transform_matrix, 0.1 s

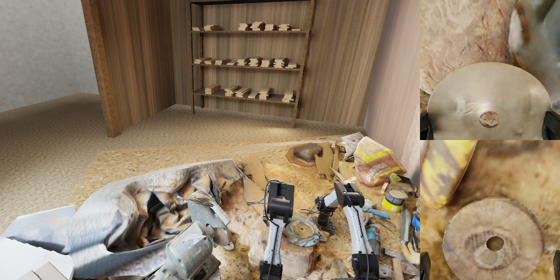R 444 -259 -120, 14 -11 -98, -57 -82 1, 97. L 311 79 79, 5 -12 -99, -25 -96 10, 86. Camera -621 455 998, 91 -3 -41, -3 -100 0
right matrix: 0.808 -0.573 0.137 0.444 -0.563 -0.819 -0.110 -0.259 0.175 0.011 -0.984 -0.120; gripper: 0.097
left matrix: 0.967 -0.248 0.054 0.311 -0.240 -0.963 -0.119 0.079 0.081 0.102 -0.991 0.079; gripper: 0.086

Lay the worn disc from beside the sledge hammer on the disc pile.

right matrix: 0.808 -0.573 0.137 0.443 -0.563 -0.819 -0.110 -0.259 0.175 0.011 -0.984 -0.120; gripper: 0.098
left matrix: 0.960 -0.269 0.081 0.321 -0.261 -0.961 -0.090 0.040 0.102 0.065 -0.993 0.085; gripper: 0.080
